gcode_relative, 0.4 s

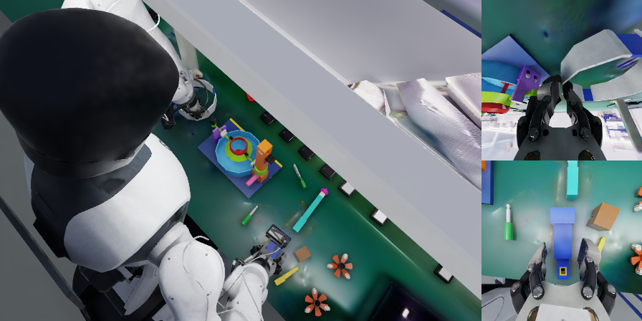R 189 -325 50, 59 7 -80, 12 -99 1, 63. L 353 193 80, 23 -10 -97, 40 91 0, 3. Camera 54 -318 1131, 24 25 -94, 71 -70 0

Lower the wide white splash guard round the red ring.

T1 G91 G1 X0.0 Y0.0 Z0.0 A0.0 B0.0 C0.0 S63.9
T2 G91 G1 X3.1 Y-1.2 Z3.7 A0.0 B-0.4 C-0.3 S0.0
